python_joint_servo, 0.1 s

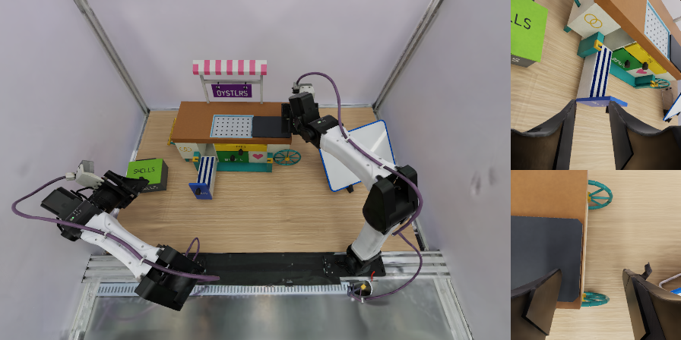R joints 28 102 90 -27 23 17, 458 -128 211, 82 0 -57, 1 -100 0, 69. L joints 61 52 50 -51 61 3, 213 381 231, 91 -18 -38, 14 -72 68, 34. Camera -116 13 863, 51 2 -86, -1 -100 -2
right.servo_j([0.489, 1.772, 1.566, -0.467, 0.393, 0.288])
right.gripper.move(0.069)
left.servo_j([1.062, 0.906, 0.878, -0.896, 1.070, 0.044])
left.gripper.move(0.034)

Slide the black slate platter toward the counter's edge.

right.servo_j([0.523, 1.915, 1.752, -0.496, 0.449, 0.317])
right.gripper.move(0.070)
left.servo_j([1.074, 0.896, 0.902, -0.924, 1.130, 0.085])
